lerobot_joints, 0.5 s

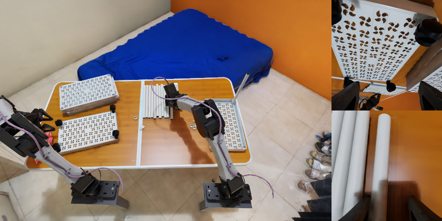R joints 30 142 101 -12 16 19, 541 -54 14, 65 5 -76, 9 -100 1, 38. L joints 53 122 107 -88 27 -63, 277 555 150, 25 -43 -87, 87 49 1, 61. Camera -137 -37 947, 53 2 -85, 2 -100 -1
{"right_j1.pos": 29.8, "right_j2.pos": 141.8, "right_j3.pos": 101.2, "right_j4.pos": -11.5, "right_j5.pos": 16.0, "right_j6.pos": 19.1, "right_grip.pos": 42, "left_j1.pos": 53.4, "left_j2.pos": 122.2, "left_j3.pos": 107.0, "left_j4.pos": -87.7, "left_j5.pos": 26.9, "left_j6.pos": -63.0, "left_grip.pos": 68}

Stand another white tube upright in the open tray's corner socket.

{"right_j1.pos": 28.1, "right_j2.pos": 140.7, "right_j3.pos": 98.5, "right_j4.pos": -8.5, "right_j5.pos": 15.4, "right_j6.pos": 18.1, "right_grip.pos": 42, "left_j1.pos": 53.4, "left_j2.pos": 122.2, "left_j3.pos": 107.0, "left_j4.pos": -87.7, "left_j5.pos": 26.9, "left_j6.pos": -63.0, "left_grip.pos": 69}
